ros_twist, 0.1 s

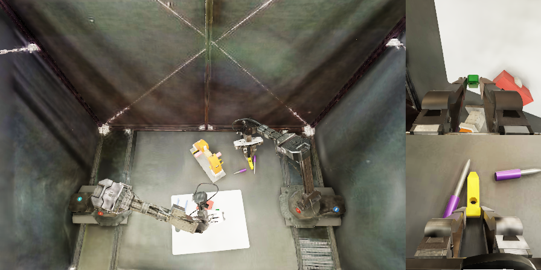R 254 -234 12, -60 -12 -79, -19 98 0, 18. L -64 -42 110, 29 -42 -86, -9 88 -46, 16. Camera -210 14 1247, 44 1 -90, 1 -100 0

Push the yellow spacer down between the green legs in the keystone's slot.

right_twist: {linear: {x: 0.000, y: 0.000, z: 0.000}, angular: {x: 0.00, y: 0.00, z: 0.00}}
right_gripper: {position: 0.012}
left_twist: {linear: {x: 0.056, y: 0.045, z: 0.041}, angular: {x: -0.04, y: 0.55, z: 0.43}}
left_gripper: {position: 0.010}
